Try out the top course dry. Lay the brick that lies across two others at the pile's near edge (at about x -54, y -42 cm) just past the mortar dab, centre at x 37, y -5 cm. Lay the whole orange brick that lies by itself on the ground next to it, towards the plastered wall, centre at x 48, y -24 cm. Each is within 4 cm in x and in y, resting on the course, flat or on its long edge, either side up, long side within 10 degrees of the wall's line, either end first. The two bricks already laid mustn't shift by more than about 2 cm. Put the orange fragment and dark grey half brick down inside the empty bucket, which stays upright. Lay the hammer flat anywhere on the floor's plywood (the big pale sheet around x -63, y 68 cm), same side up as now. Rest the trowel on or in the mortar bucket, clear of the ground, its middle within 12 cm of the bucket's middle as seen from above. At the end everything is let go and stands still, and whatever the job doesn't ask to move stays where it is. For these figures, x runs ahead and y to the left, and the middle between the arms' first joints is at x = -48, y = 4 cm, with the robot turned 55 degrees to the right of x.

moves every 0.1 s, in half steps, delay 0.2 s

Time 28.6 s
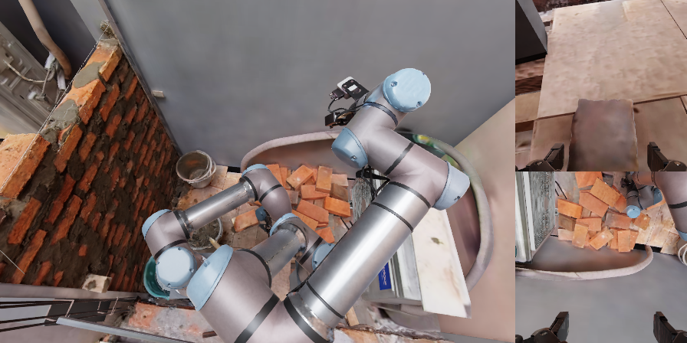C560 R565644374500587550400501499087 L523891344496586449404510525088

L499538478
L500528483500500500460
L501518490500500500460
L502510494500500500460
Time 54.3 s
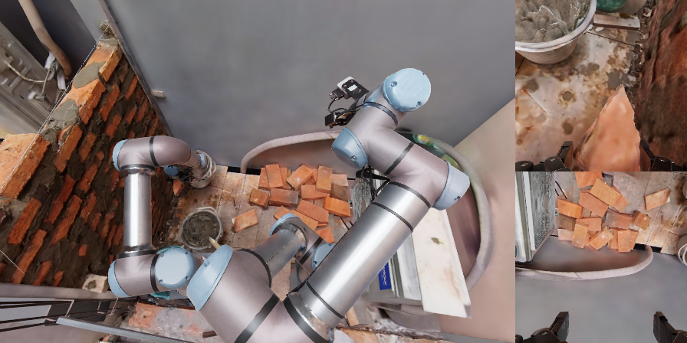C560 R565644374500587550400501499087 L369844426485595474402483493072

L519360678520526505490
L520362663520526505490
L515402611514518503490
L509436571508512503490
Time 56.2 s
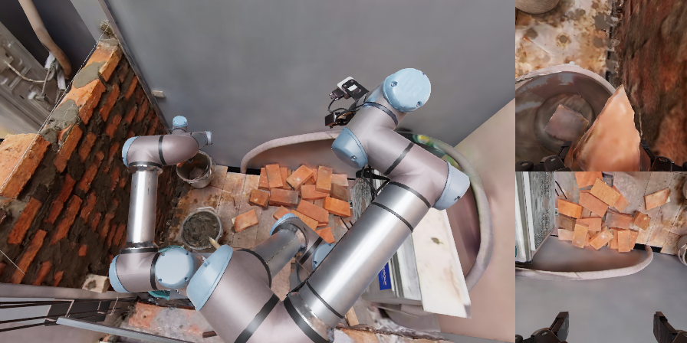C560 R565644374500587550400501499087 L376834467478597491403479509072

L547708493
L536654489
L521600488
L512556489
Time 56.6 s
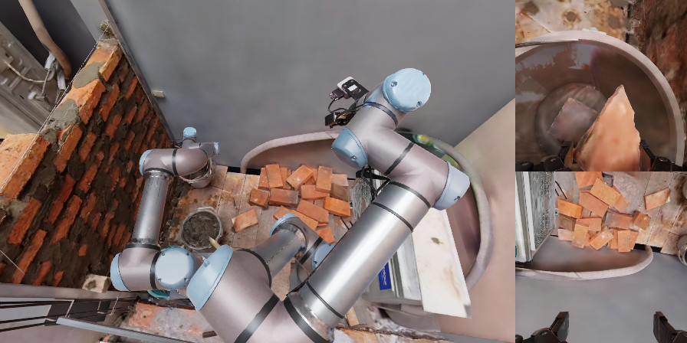C560 R565644374500587550400501499087 L381857469478597491403479509072

L505530491
L503518492
L502512494
L502508494
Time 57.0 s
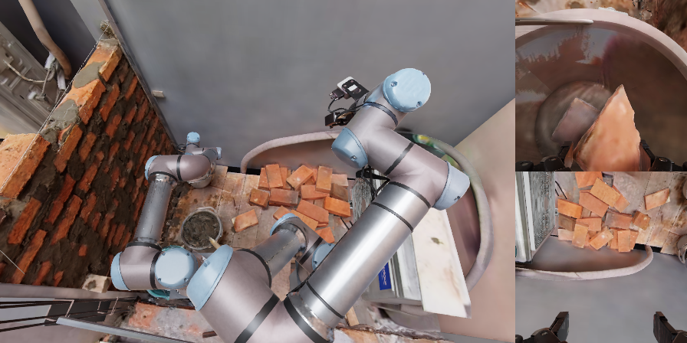C560 R565644374500587550400501499087 L383865468478597491403479509071

L501504496
hold
hold
hold
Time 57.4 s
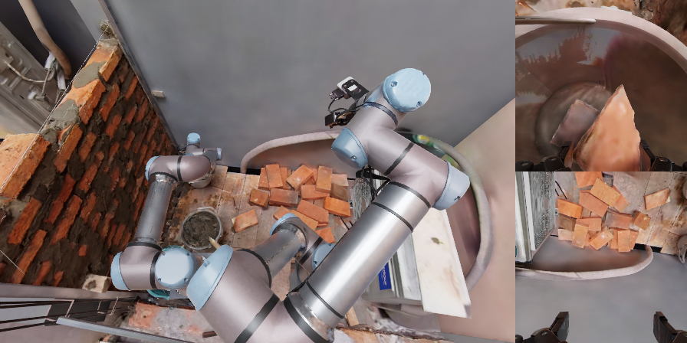C560 R565644374500587550400501499087 L383866468479597491403479509071

L500510500
L500520500
L499528502
L499532502
L499532502
L499528502
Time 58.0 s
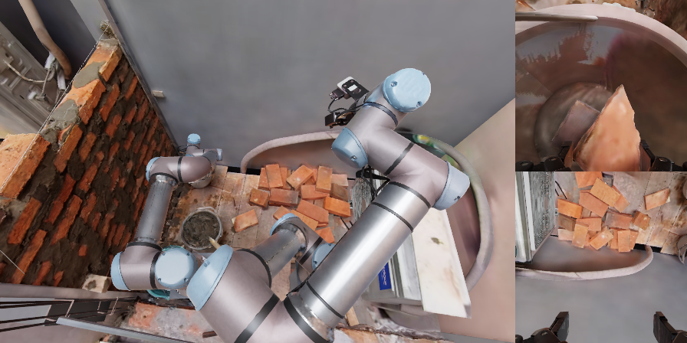C560 R565644374500587550400501499087 L384869467479597491403479509071

L499520502502500501517
L499514502502500501517
L499508502502500501517
L499502502502500501517
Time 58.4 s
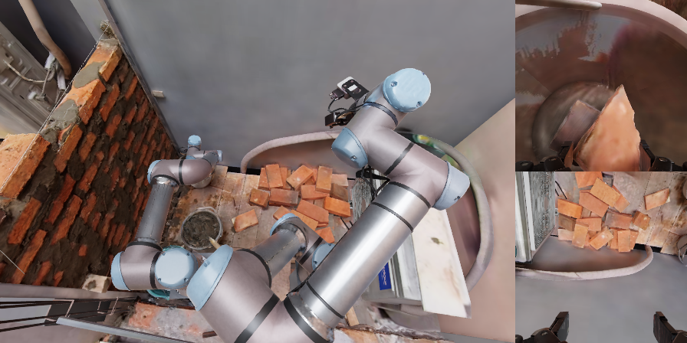C560 R565644374500587550400501499087 L384872467479597491403479509071

L499500502500500500517
hold
hold
hold
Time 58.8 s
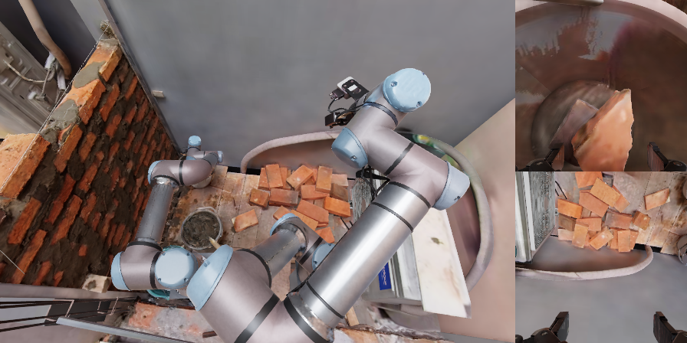C560 R565644374500587550400501499087 L384873467478597491403479509088

hold
hold
hold
hold
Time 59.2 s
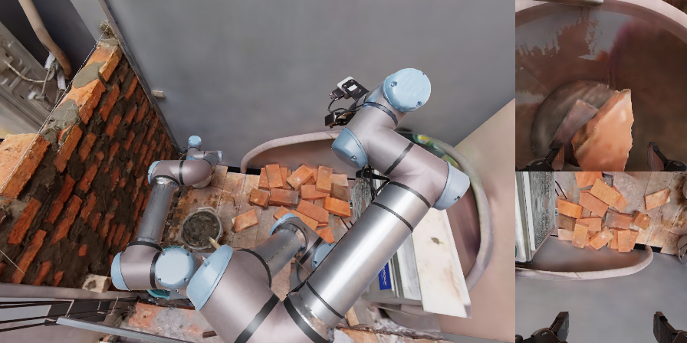C560 R565644374500587550400501499087 L384873467478597491403479509088

hold
L500488500
L500476500
L500464500
L500452506
L500448506
L499458504
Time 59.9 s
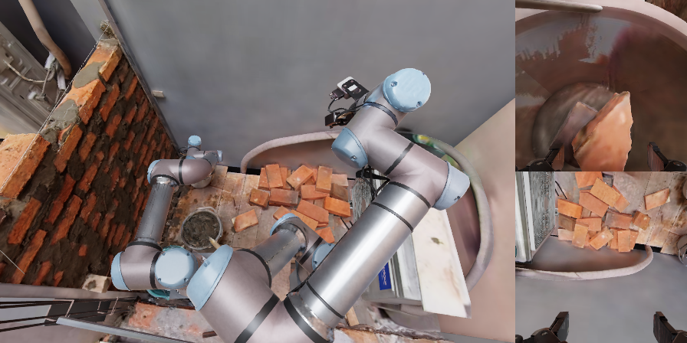C560 R565644374500587550400501499087 L384871467479597490403479509088

L499468504
L499480504
L499486504
L499490504
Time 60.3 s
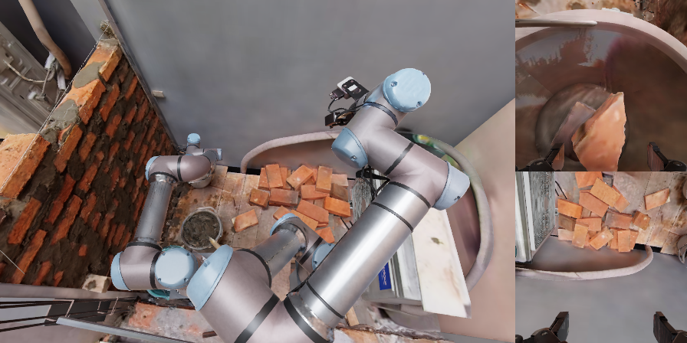C560 R565644374500587550400501499087 L384866467479597491403479509088

L499494504
L499496504
hold
hold
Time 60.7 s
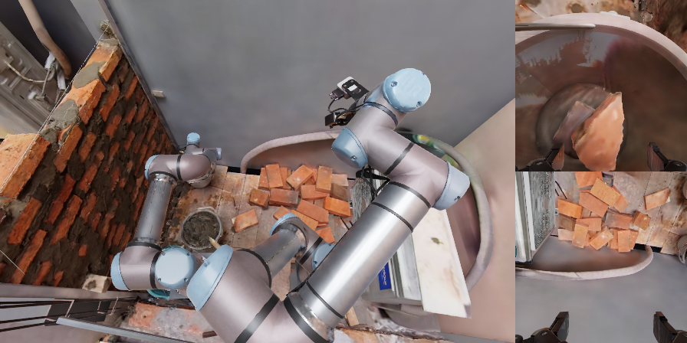C560 R565644374500587550400501499087 L383865467479597491403479509088

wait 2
L500494500500504500500
L499470496498512499500
L498436489497524501500
L497396478496538501500
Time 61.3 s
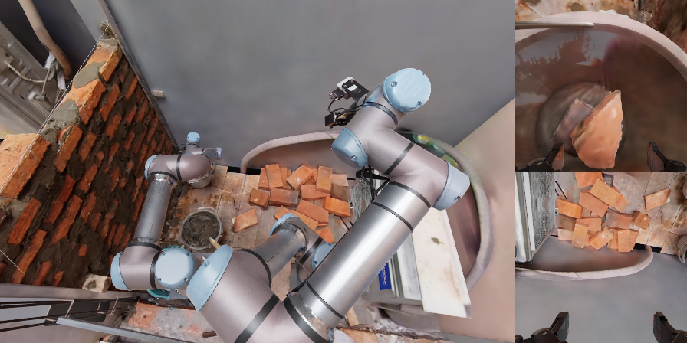C560 R565644374500587550400501499087 L383865468479597491403479510088

L496362463494550500500
L496336446493560502500
L497324429491564501500
L496326418490562503500
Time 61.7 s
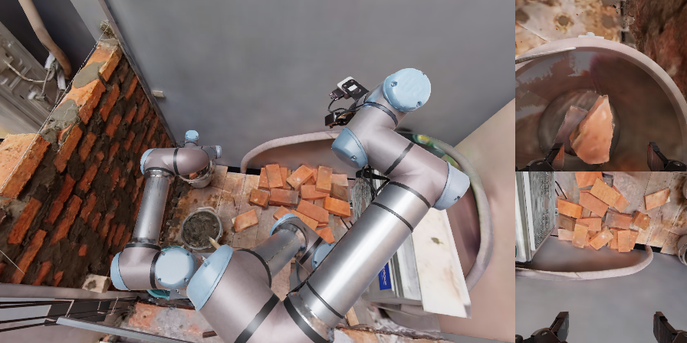C560 R565644374500587550400501499087 L383854466477597493405480523088

L497346416492556504500
L498380427493544502500
L499420449496528501500
L501454466497518501500
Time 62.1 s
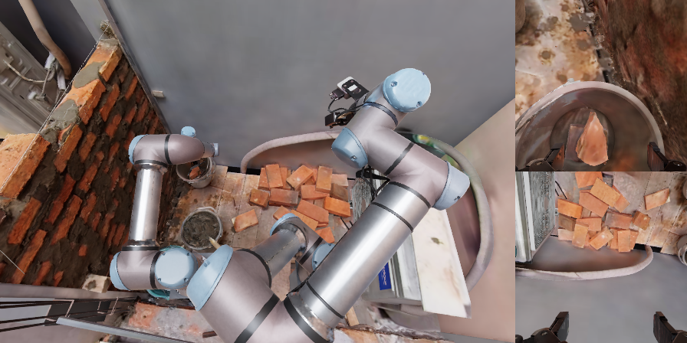C560 R565644374500587550400501499087 L382834457475597495414480547088

L500476481498508499500
L501488490
L502494494
L501498496
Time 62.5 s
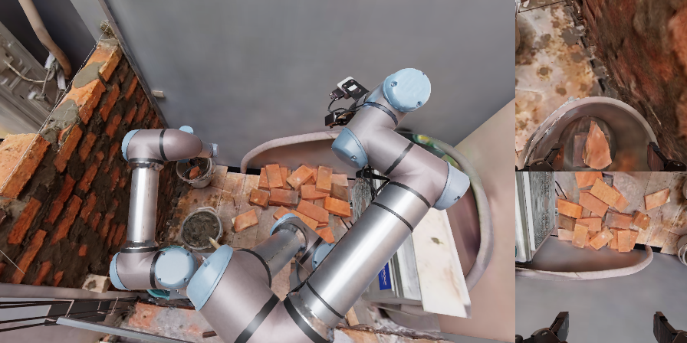C560 R565644374500587550400501499087 L382826452474597496419481555088

hold
hold
L516508497500506500500
L555524487498522499500
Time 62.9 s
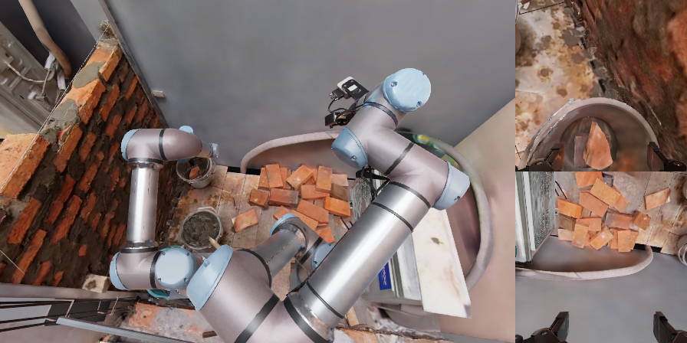C560 R565644374500587550400501499087 L382826452475597496419481555088

L614546470496544501500
L679568441494570500500
L731588406489594501500
L692574416491580501500
L711576387489594501500
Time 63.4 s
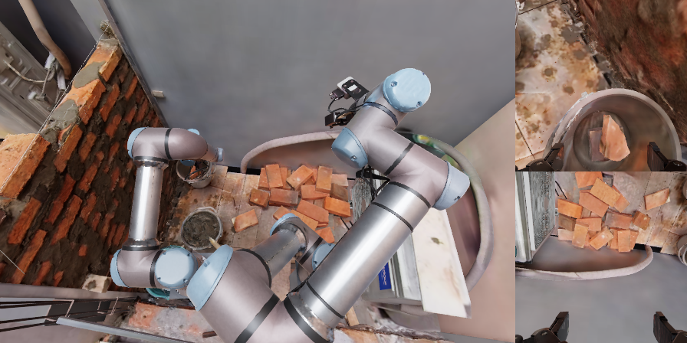C560 R565644374500587550400501499087 L397831448475597500432482571088

L717572361489604501500
L672558382491586501500
L678554358489596502500
L667544346489600502500
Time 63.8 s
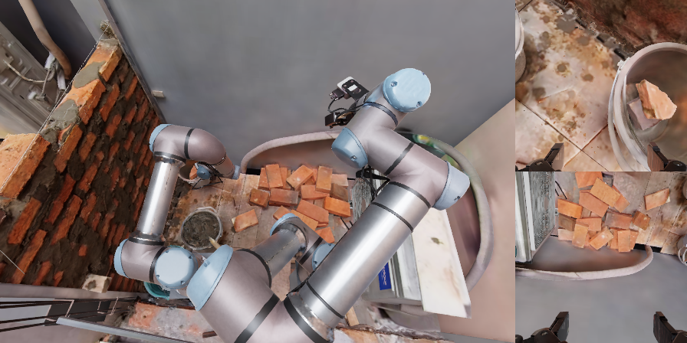C560 R565644374500587550400501499087 L420839437475597505460485590088

L658536337488602504500
L636526344490594503500
L601516374492574504500
L564510412495550502500
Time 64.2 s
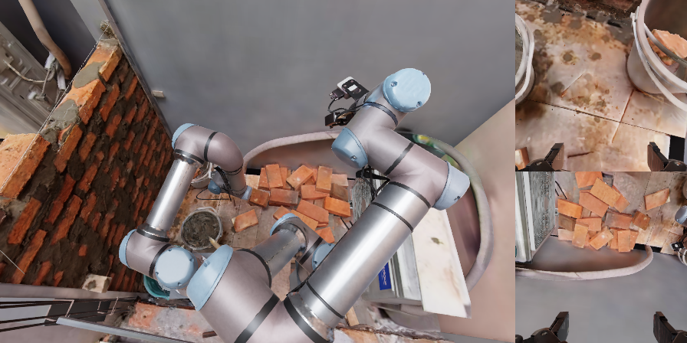C560 R565644374500587550400501499087 L440844420478597510499489599088

L535506447497530501500
L518506472499516502500
L507504486499508502500
L503504492
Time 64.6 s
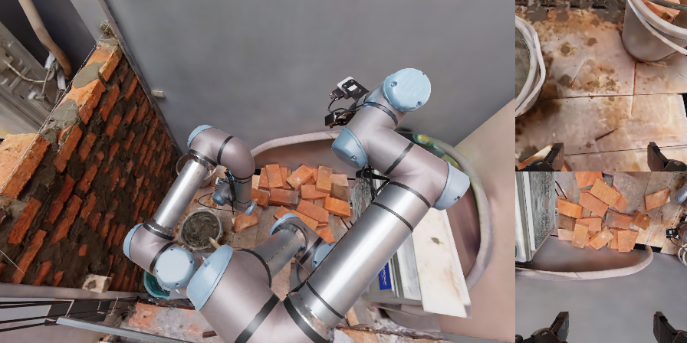C560 R565644374500587550400501499087 L450845408480597514524491597088

L499504496
L499504497
L499504497
hold
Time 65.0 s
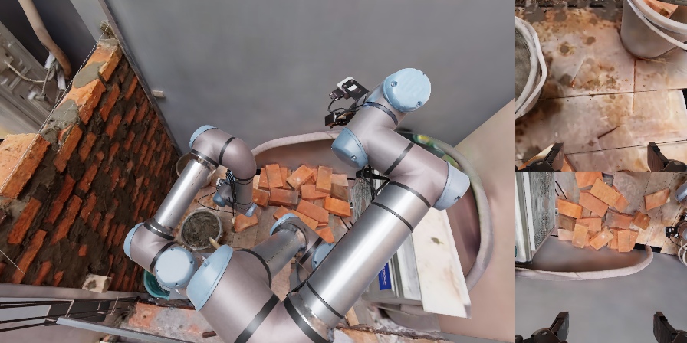C560 R565644374500587550400501499087 L451845406480597514526492596088

hold
hold
hold
L525520490499512497500
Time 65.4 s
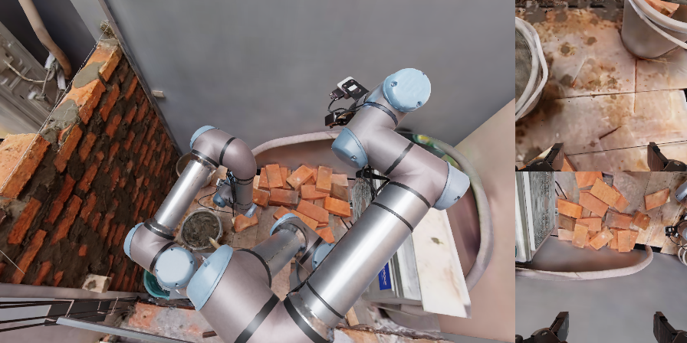C560 R565644374500587550400501499087 L451846406479597514526492596088

L579570449494542498500
L642638388490584499500
L632628393490580499500
L656672336487610500500
L614632366489586501500
L615658322489606502500
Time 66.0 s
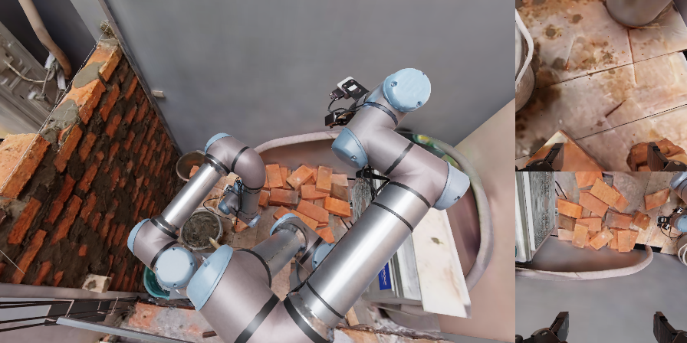C560 R565644374500587550400501499087 L465860395484598516553495585088

L595660304489612502500
L568626339491590501500
L546604361493578502500
L523566409496550501500
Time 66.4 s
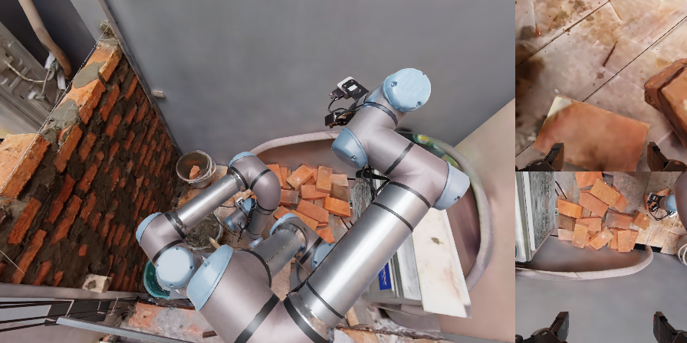C560 R565644374500587550400501499087 L479878374491598517584499555088

L513538445497530501500
L506520470498516499500
L503510486498508499500
L503504492
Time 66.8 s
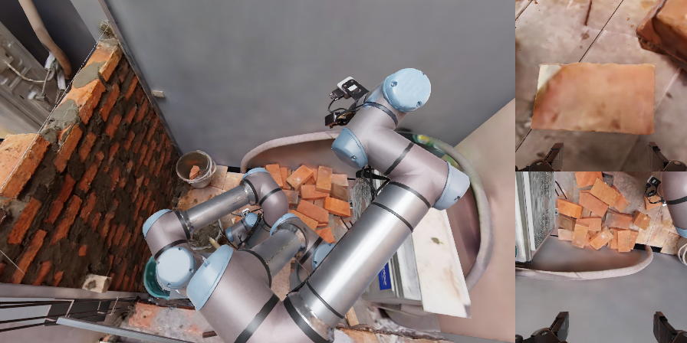C560 R565644374500587550400501499087 L482886364493598516593500537088

L501502496
hold
hold
hold
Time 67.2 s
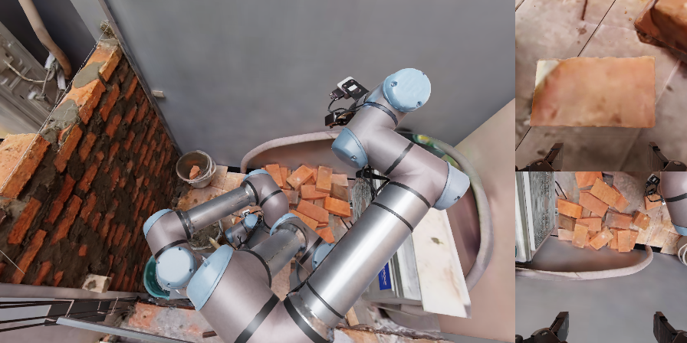C560 R565644374500587550400501499087 L482887363494599516594500535088

hold
L501510503
L501522503
L502534501
L500540500
L499544502
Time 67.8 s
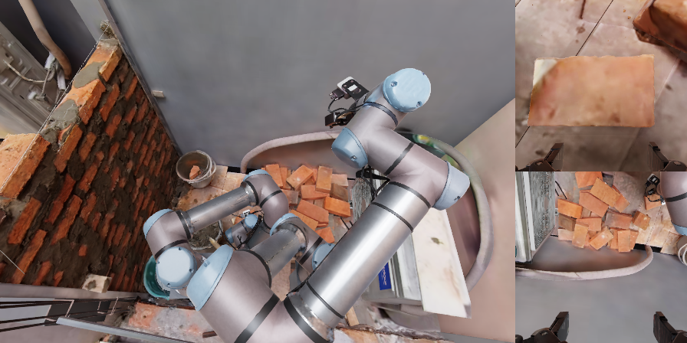C560 R565644374500587550400501499087 L482888363494599516594500535088

L499546504
L497546508
L495548509
L495548509
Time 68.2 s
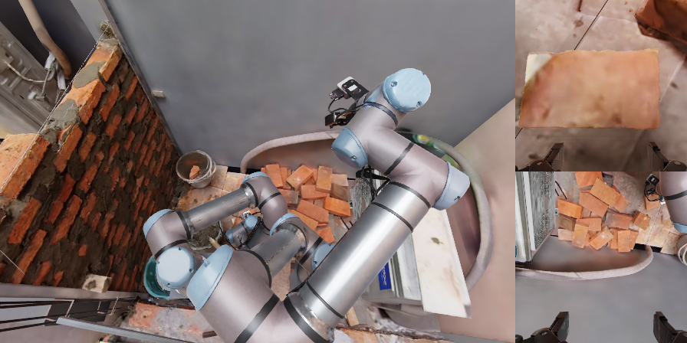C560 R565644374500587550400501499087 L483893363494599516594500535088

L495550509
L495550509
L495544509
L490532518500496500500
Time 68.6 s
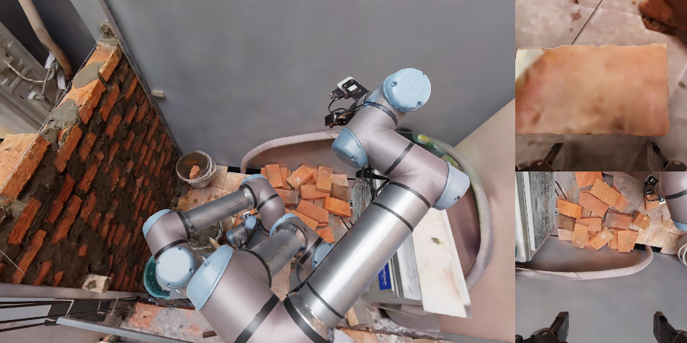C560 R565644374500587550400501499087 L482898364494599516594500535088

L485520526500490500500
L482512534500486500500
L479506537499484502500
L477504541501480503500
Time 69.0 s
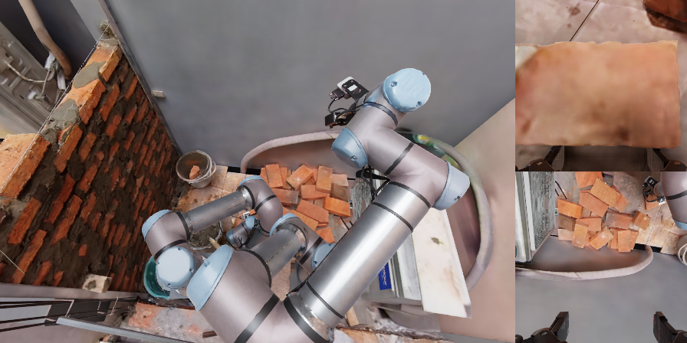C560 R565644374500587550400501499087 L481903367494599516593500537088

L477500543501478503500
L478498545502476501500
L478498545502476501500
L476498545500476500500
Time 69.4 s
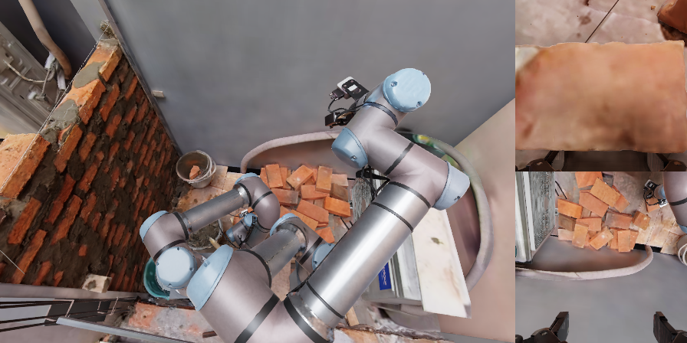C560 R565644374500587550400501499087 L479903370492599515590500543088

L474498544500476500500
L472498543500476500500
L473498541500476500500
L473496541503478497500
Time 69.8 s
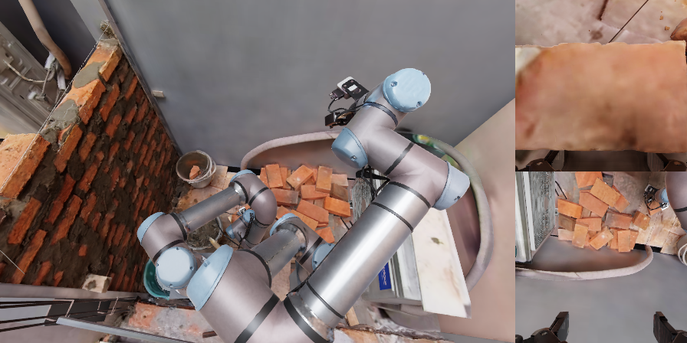C560 R565644374500587550400501499087 L476903376491599514585500553088

L473496541504478495500
L472494543506480494500
L475494542507482492500
L477492543510484489500
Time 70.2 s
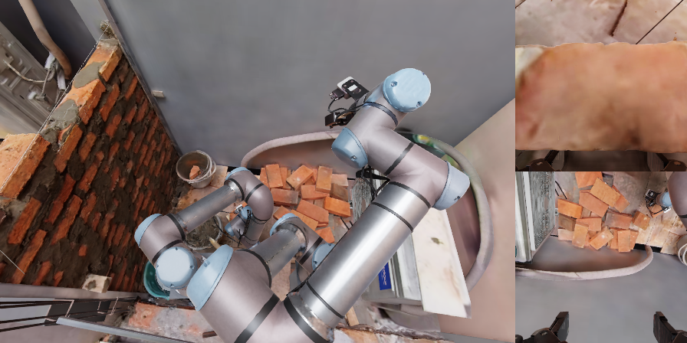C560 R565644374500587550400501499087 L472903380490599514580499560088

L479490543513486486500
L478488545514488484500
L477488541517490482500
L477490543513492486500
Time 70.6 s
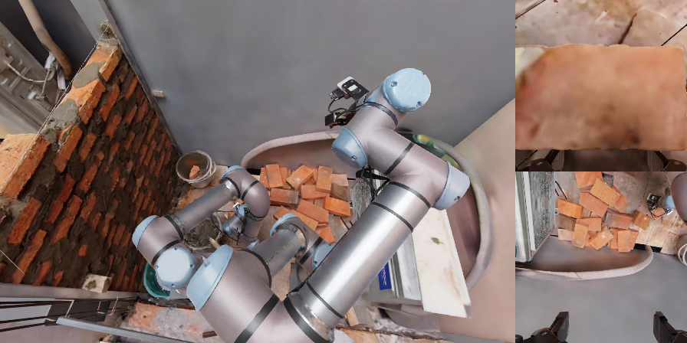C560 R565644374500587550400501499087 L470902385494598517576494564088

L475492542513492487500
L475494542510492491500
L476496540507492492500
L473496541506490496500
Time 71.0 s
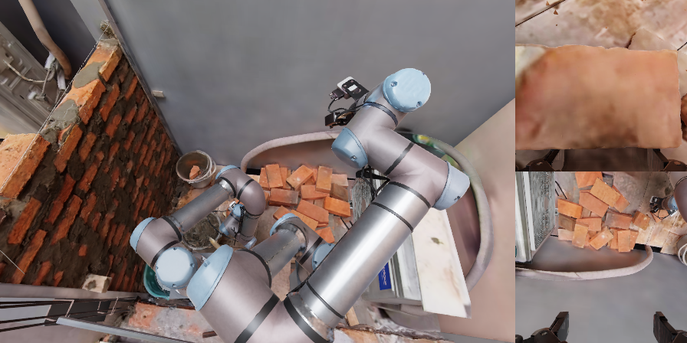C560 R565644374500587550400501499087 L468901390499597523573485566088

L473498541503490497500
L471498541503490499500
L473500541500490500500
L473498541500490500500
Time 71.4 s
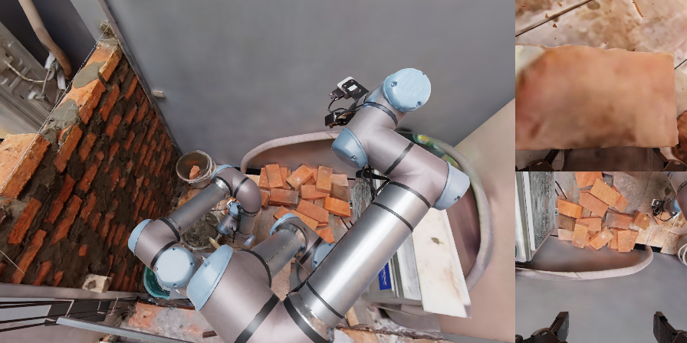C560 R565644374500587550400501499087 L465901394501597525570481569088

L474498544500490500500
L472498545500490500500
L472498543500490500500
L472498543500490500500
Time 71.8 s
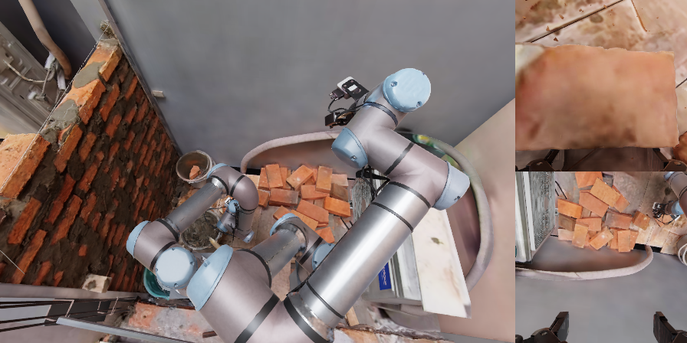C560 R565644374500587550400501499087 L461901399500597525568481571088

L472498543500490500500
L470498543502490501500
L471498541502490501500
L471498541502490501500
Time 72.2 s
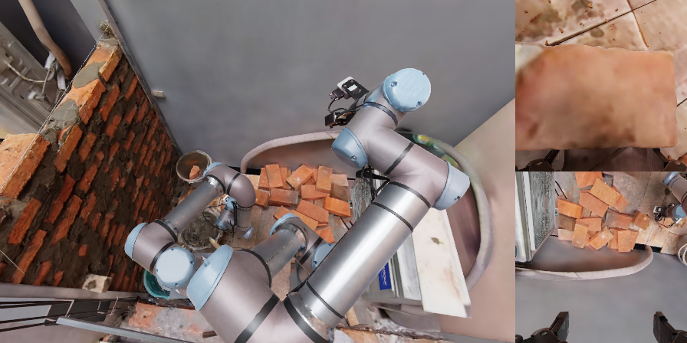C560 R565644374500587550400501499087 L458901404499597525564482574088

L469496542500490500500
L469496542500490500500
L469496540500490500500
L469498540500490500500
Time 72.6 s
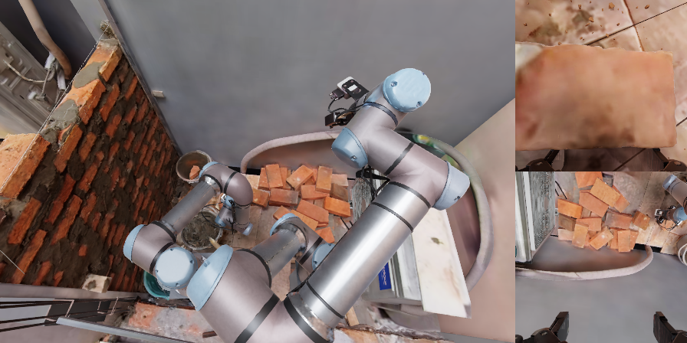C560 R565644374500587550400501499087 L454901408498597525561481577088

L469498540500490500500
L467498541500490500500
L467498539500490500500
L467496539502490501500
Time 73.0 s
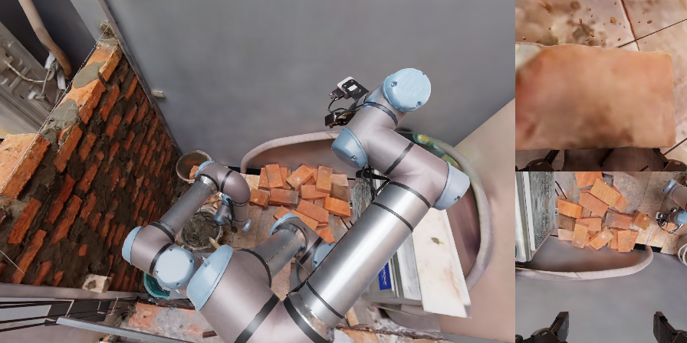C560 R565644374500587550400501499087 L451901413497597525558482579088

L467496539502490501500
L465496541502488501500
L465496539500490500500
L473486529500490500500
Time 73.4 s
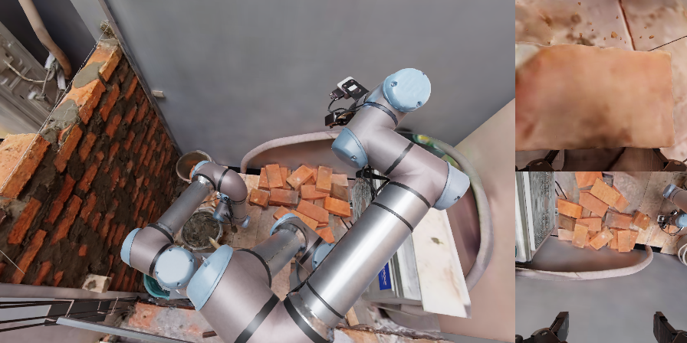C560 R565644374500587550400501499087 L447901416496597525556481581088

L483474519500492500500
L490462511500494500500
L494462504
L496458501
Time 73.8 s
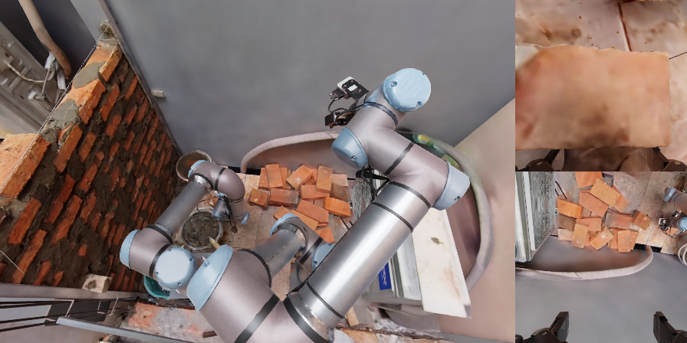C560 R565644374500587550400501499087 L444900420495597525552481583088

L498454499
L499452497
L499448497
L501448496
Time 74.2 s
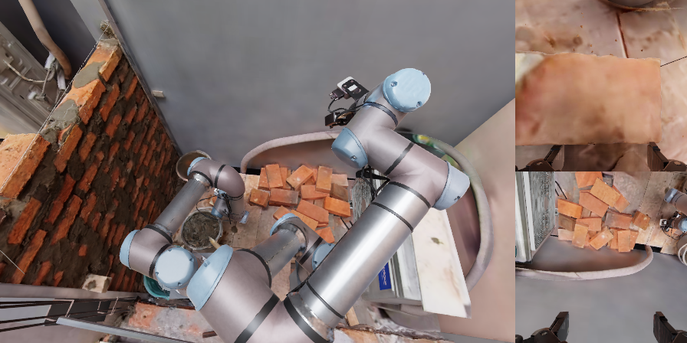C560 R565644374500587550400501499087 L444896420495597525552482584088

L501448496
L501448496
L501452496
L501464498
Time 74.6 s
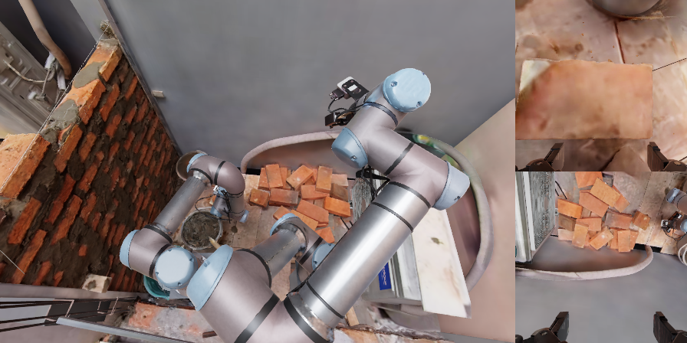C560 R565644374500587550400501499087 L444889419495597525552482584088

L502474501
L501484503
L501490503
L501494503
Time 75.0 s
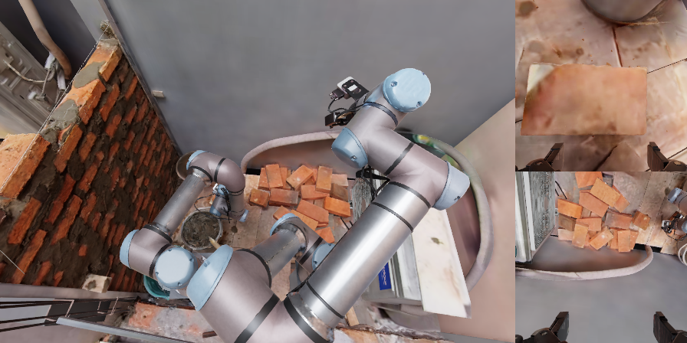C560 R565644374500587550400501499087 L444885418495597525552482584088

L501496503
L499496502
hold
hold
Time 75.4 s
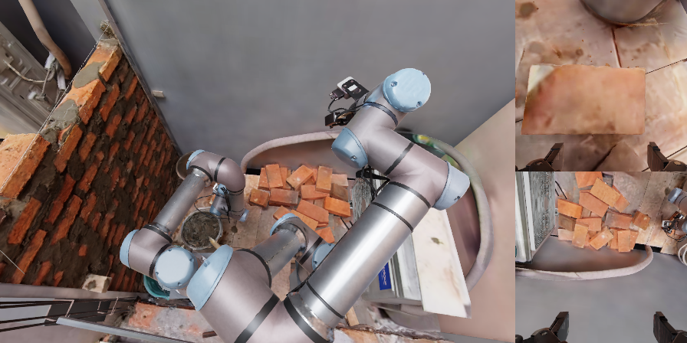C560 R565644374500587550400501499087 L444885418495597525551481584088

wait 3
L500502500500498500500
L500502500501494498500
L500502500501490496500
L500502500500484494500
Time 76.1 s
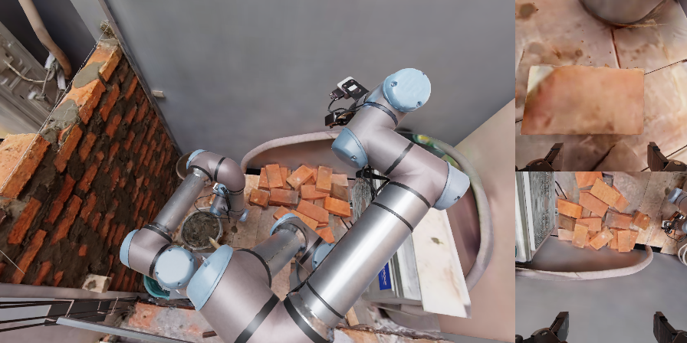C560 R565644374500587550400501499087 L444884419495597525551481584088

L498502499500478494500
L499502497499470491500
L497502497498462489500
L497502497498456487500
